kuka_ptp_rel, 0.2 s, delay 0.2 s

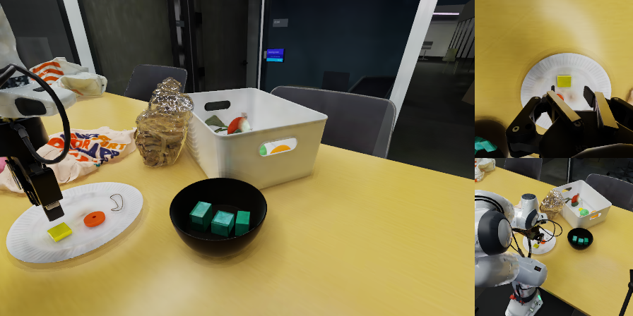R joints 4 -33 19 -170 16 139 17, 292 107 64, 0 0 -100, 15 99 0, 59. Camera 170 -333 332, 78 42 -47, 48 -88 1

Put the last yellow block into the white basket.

PTP_REL {A1 -0.65, A2 4.51, A3 0.89, A4 -0.61, A5 0.01, A6 4.54, A7 -0.39}
GRIP(58.6)
